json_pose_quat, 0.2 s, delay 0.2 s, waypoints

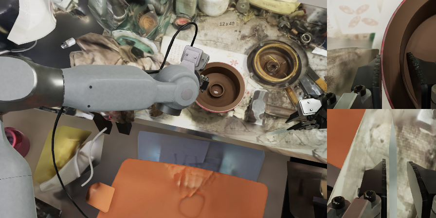R 512 -274 56, -16 39 -91, 93 37 0, 21. L 598 2 55, 48 -11 -87, -21 -98 1, 21. Camera 118 -8 1098, 33 7 -94, 22 -98 0
{"right": {"position": [0.512, -0.274, 0.056], "rotation": [0.181, -0.548, -0.808, -0.121], "gripper": 0.021}, "left": {"position": [0.598, 0.002, 0.055], "rotation": [0.030, 0.962, -0.101, 0.252], "gripper": 0.021}}

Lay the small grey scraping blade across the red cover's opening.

{"right": {"position": [0.511, -0.275, 0.054], "rotation": [0.180, -0.548, -0.808, -0.118]}, "left": {"position": [0.601, 0.003, 0.056], "rotation": [0.029, 0.961, -0.097, 0.255], "gripper": 0.000}}
